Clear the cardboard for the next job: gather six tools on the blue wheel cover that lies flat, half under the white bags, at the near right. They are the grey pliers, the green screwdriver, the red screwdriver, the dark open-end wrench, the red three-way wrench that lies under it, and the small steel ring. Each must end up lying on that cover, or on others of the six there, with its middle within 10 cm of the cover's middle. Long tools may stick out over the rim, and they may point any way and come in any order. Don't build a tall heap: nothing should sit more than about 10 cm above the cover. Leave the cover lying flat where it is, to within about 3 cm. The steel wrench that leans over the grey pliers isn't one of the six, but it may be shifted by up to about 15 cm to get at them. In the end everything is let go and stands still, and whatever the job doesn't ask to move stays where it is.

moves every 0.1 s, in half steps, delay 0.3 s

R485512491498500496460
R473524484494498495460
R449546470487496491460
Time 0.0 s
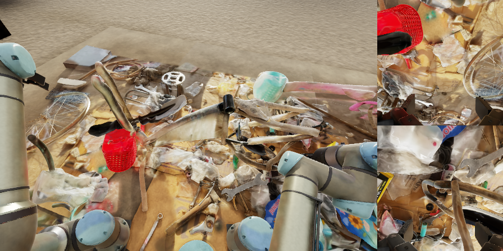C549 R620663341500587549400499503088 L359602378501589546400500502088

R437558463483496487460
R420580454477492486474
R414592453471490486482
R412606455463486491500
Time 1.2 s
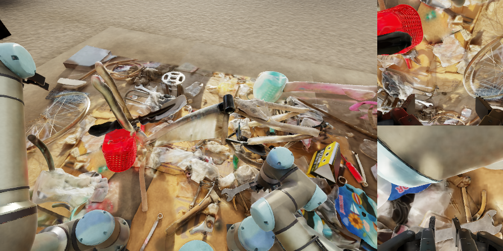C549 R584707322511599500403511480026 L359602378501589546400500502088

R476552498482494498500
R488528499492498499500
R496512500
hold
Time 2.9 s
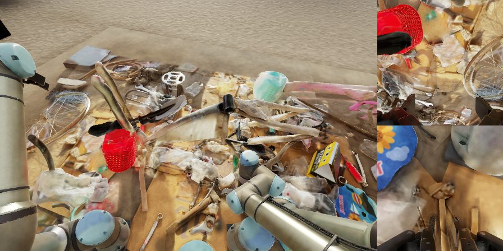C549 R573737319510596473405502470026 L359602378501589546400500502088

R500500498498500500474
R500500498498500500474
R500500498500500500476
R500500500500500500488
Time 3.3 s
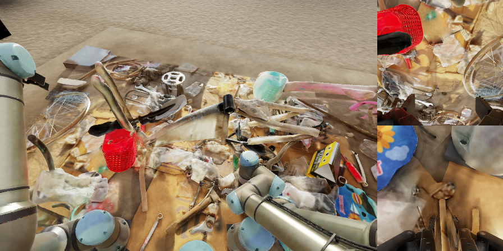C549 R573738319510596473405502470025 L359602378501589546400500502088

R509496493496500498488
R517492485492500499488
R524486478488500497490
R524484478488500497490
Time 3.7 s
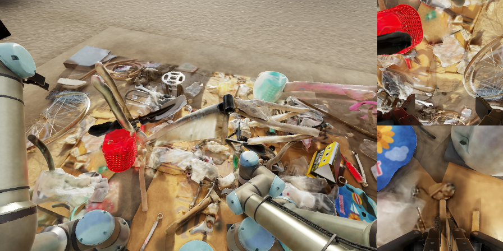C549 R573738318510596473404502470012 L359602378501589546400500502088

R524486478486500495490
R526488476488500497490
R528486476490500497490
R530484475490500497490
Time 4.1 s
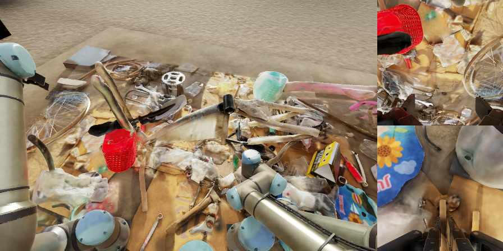C549 R577736315512593466405501470012 L359602378501589546400500502088

R528476478496502498490
R528468478498504502490
R517474487
R508488495
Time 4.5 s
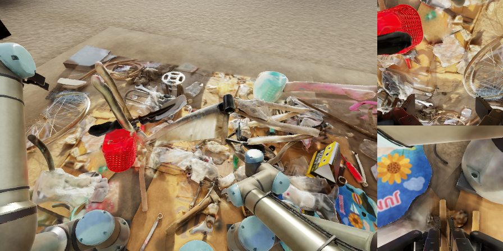C549 R583733310514590459405501470012 L359602378501589546400500502088

hold
hold
R503478494504508502490
R509456485508518503490
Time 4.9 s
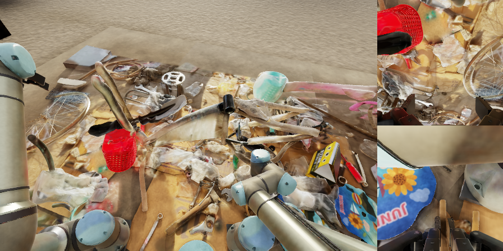C549 R586729307512590458404500472012 L359602378501589546400500502088

R520438470518534504490
R527436464524544504490
R537448461528556502490
R541460464526560500490
R540474469522564496490
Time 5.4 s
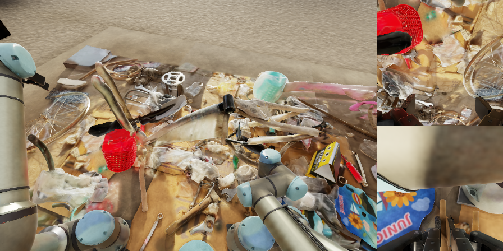C549 R587723305507592462402500481012 L359602378501589546400500502088

R536478473517564493490
R528484478513566493490
R523486482511566493490
R515488489510566495490
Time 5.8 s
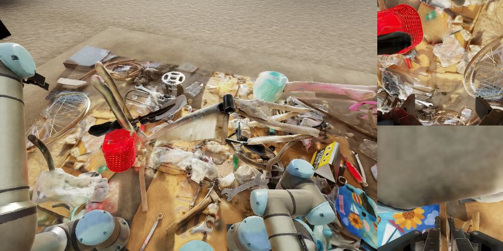C549 R595714297495598479403500524012 L359602378501589546400500502088

R513492491508566495490
R510496495508566499490
R508498497508566499490
R504504502506566501490
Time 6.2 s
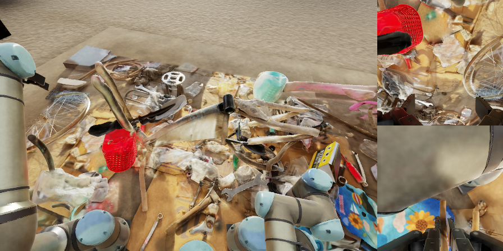C549 R599712294492599488421501562012 L359602378501589546400500502088

R504508504504566504490
R505516508502566506490
R505520510501566508490
R516530519497564514490
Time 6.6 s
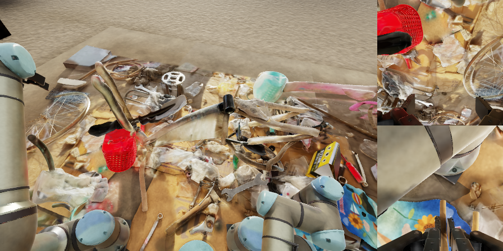C549 R600712294489599496454498589012 L359602378501589546400500502088

R526538524496564520490
R538554527492554525490
R542562527492544525490
R534564519494526519490
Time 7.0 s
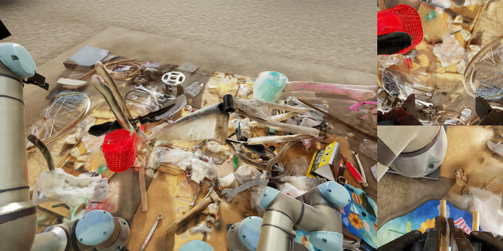C549 R602716296482598502494497600012 L359602378501589546400500502088

R521560512497516512490
R506544503500504504490
R502534500
R498516500
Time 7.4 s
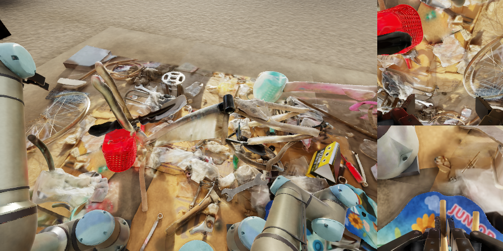C549 R609727300470595504519502598012 L359602378501589546400500502088

R500508500
hold
hold
R500498500500500500514
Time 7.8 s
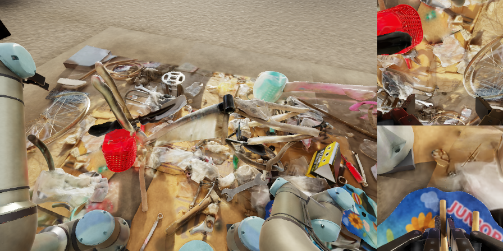C549 R610732301469595504520502598012 L359602378501589546400500502088

R500498500500500500511
R502480500500500500511
R508462499
R512442499
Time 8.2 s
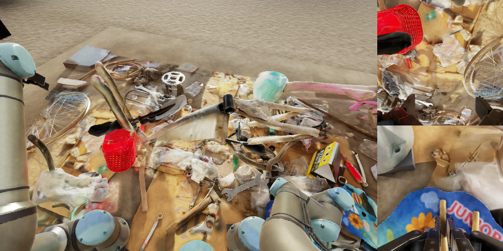C549 R610732301469595504520502598017 L359602378501589546400500502088

R514436499
R508456499
R504482500
hold
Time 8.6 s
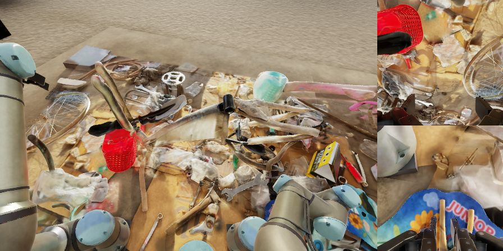C549 R611725300469595504520502598023 L359602378501589546400500502088

hold
R490494501501496494528
R480488504505490486528
R463478513510480475527
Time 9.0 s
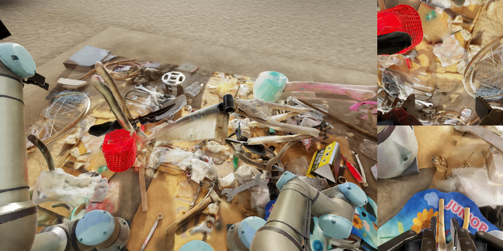C549 R612721301469595505520502598023 L359602378501589546400500502088

R455472520513472469513
R453470536515464465500
R460470547513460465500
R464474571509452465500
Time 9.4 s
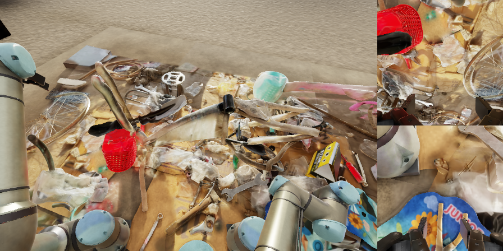C549 R608719302478597506512496599051 L359602378501589546400500502088

R465474587507446467500
R456480602507442465500
R449480607507442467500
R435486608509444463500
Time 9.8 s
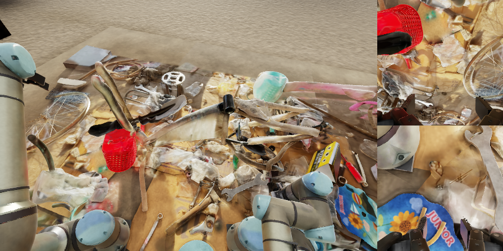C549 R600713312498599511483489598051 L359602378501589546400500502088

R428492602507446461500
R424502595510448457500
R425510589512450455500
R429526584514456453500
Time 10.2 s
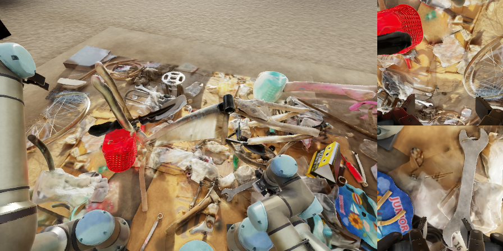C549 R590710331516597518447493584051 L359602378501589546400500502088

R431538584512460451500
R443548581508472455500
R450550580505478461500
R466554577501484468500
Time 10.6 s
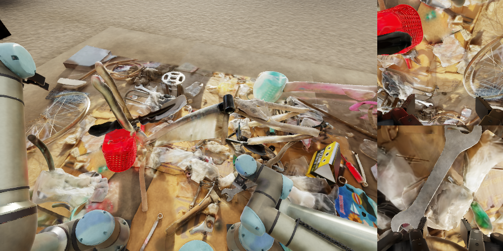C549 R577713348535588533424506564051 L359602378501589546400500502088

R472556577502484470500
R489548563502488478500
R498538554503490486500
R504520530500494494500
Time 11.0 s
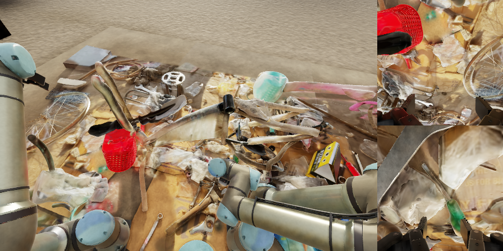C549 R568722363550576542419524553051 L359602378501589546400500502088

R503508512
hold
hold
hold
